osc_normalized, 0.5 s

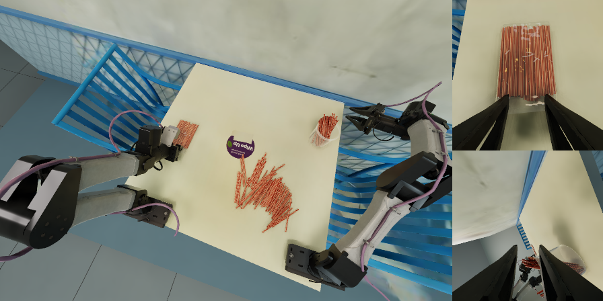R 573 -356 109, 42 83 -36, -40 -19 -90, 32. L 260 308 19, 59 -6 -80, -8 -100 1, 51. Camera 40 12 699, 36 11 -93, 29 -96 0

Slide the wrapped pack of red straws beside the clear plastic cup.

[0.000, 0.000, 0.000, 0.000, 0.000, 0.000, 0.29, 0.279, 0.037, -0.007, -0.085, -0.214, -0.414, -0.14]
